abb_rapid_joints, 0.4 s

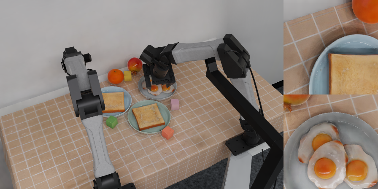R joints 35 115 88 -43 24 45, 376 -84 68, 50 -14 -86, -24 -97 2, 74. L joints -7 124 104 -53 20 9, 436 199 76, 23 -37 -90, -35 -89 28, 0. Camera -491 424 1056, 63 -31 -72, -44 -90 0
T_ROB_R: MoveAbsJ [35.1,114.5,88.2,-43.1,23.7,44.7], vmax, fine, tool0;
T_ROB_R: g_MoveTo 74.0;
T_ROB_L: MoveAbsJ [-6.8,123.9,103.8,-53.0,20.0,9.0], vmax, fine, tool0;
T_ROB_L: g_MoveTo 0.0;

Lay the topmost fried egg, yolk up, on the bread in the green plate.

T_ROB_R: MoveAbsJ [29.9,123.2,97.6,-41.8,21.7,39.8], vmax, fine, tool0;
T_ROB_L: g_MoveTo 0.3;
